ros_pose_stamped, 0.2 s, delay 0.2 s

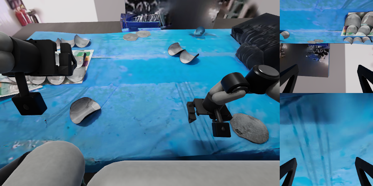R 355 -184 100, 1 0 -100, 3 100 0, 89. L 360 267 349, 76 -2 -65, 0 100 -3, 89. Base. Camera 64 58 549, 70 -1 -72, 0 -100 1
right_pose: {position: {x: 0.3550, y: -0.1845, z: 0.0998}, orientation: {x: 0.014, y: 1.000, z: 0.001, w: 0.007}}
right_gripper: {position: 0.0894}
left_pose: {position: {x: 0.3599, y: 0.2667, z: 0.3490}, orientation: {x: -0.009, y: 0.909, z: -0.013, w: 0.416}}
left_gripper: {position: 0.0894}
base: {forward: 0.0000, left: 0.0000, turn_left: 0.000}

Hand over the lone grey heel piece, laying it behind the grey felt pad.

right_gripper: {position: 0.0891}
left_pose: {position: {x: 0.3967, y: 0.2732, z: 0.3261}, orientation: {x: 0.006, y: 0.920, z: -0.015, w: 0.391}}
left_gripper: {position: 0.0900}
